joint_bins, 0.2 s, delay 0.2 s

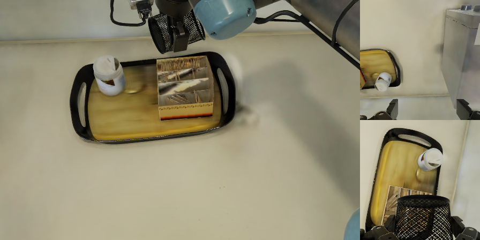R joints 117 -70 77 -116 -90 101, 577 45 296, 29 14 -95, 91 25 32, 85. L joints 73 -126 111 -102 -82 -15, 372 464 424, 48 0 -88, 0 100 0, 88. Camera 0 0 855, 53 3 -85, 1 -100 -2

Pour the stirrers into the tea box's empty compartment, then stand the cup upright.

129 129 126 130 125 129 133 128 128 128 128 128 128 255
